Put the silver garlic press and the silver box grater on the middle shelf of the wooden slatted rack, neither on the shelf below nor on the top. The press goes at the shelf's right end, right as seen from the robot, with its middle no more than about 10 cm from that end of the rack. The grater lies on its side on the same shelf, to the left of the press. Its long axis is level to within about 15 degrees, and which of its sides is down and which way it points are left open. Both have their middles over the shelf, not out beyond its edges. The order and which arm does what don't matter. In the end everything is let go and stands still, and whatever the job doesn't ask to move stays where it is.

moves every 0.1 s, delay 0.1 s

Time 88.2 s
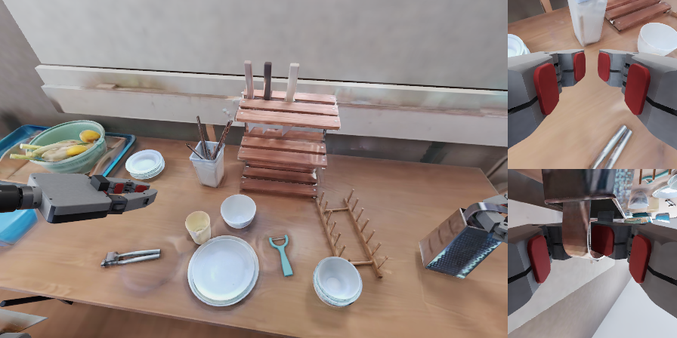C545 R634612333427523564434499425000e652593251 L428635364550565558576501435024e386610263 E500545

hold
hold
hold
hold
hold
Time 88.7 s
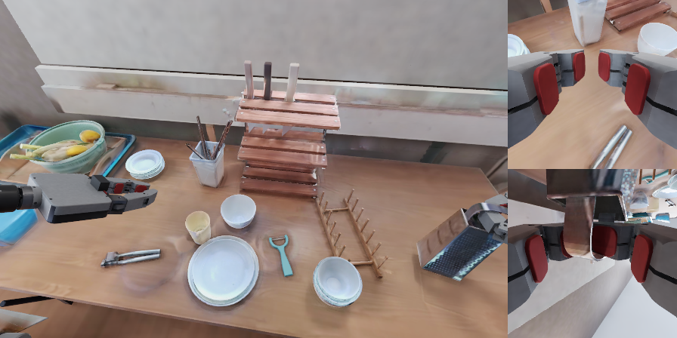C545 R634612333427523564434499425000e652593251 L428635364550565558576501435024e386610263 E500545

hold
hold
hold
hold
hold
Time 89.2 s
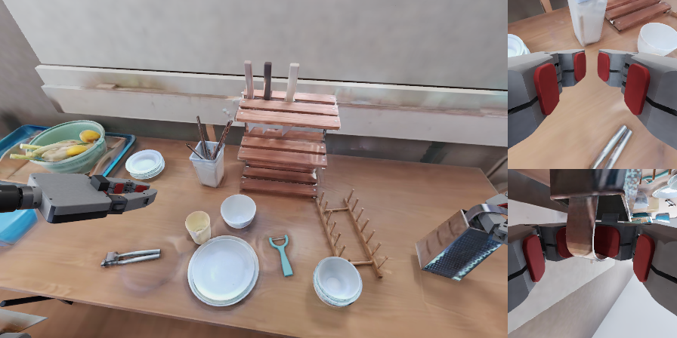C545 R634612333427523564434499425000e652593251 L428635364550565558576501435022e386610263 E500545

hold
hold
hold
hold
hold
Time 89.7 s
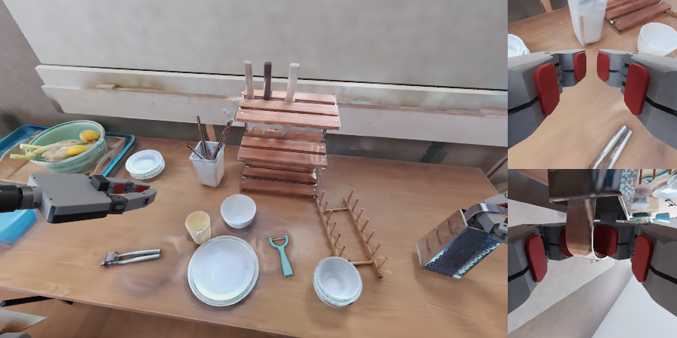C545 R634612333427523564434499425000e652593251 L428635364550565558576501435024e386610263 E500545

hold
hold
hold
hold
hold
